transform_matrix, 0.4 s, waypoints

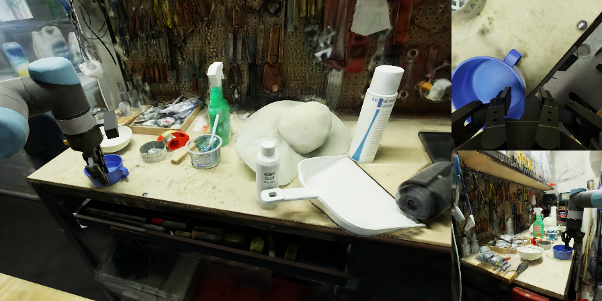R 379 -111 48, 8 7 -99, -79 -61 -10, 36. Camera -20 -600 443, 79 27 -55, 27 -96 -7
matrix: 0.612 -0.787 0.079 0.379 -0.791 -0.608 0.065 -0.111 -0.003 -0.102 -0.995 0.048; gripper: 0.036

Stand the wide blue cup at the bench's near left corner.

matrix: 0.612 -0.787 0.080 0.379 -0.791 -0.609 0.060 -0.110 0.002 -0.100 -0.995 0.048; gripper: 0.000
